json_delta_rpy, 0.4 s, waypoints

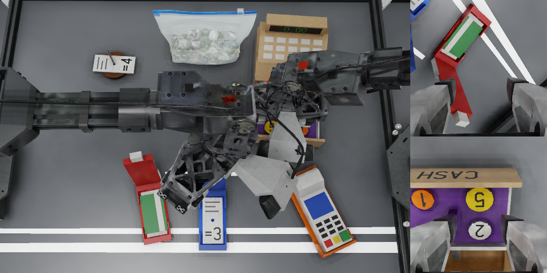R 98 -146 72, 1 -1 -100, 7 100 -1, 40. L -55 22 194, -28 36 -89, -76 49 44, 48. Camera -158 -16 826, 28 1 -96, 0 -100 -1

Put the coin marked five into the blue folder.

{"right": {"position": {"x": 0.0, "y": 0.1, "z": 0.3}, "grip": 0.65}, "left": {"position": {"x": -20.5, "y": -28.6, "z": -35.9}, "rotation": {"roll": -14.3, "pitch": -5.8, "yaw": -24.1}, "grip": 0.75}}
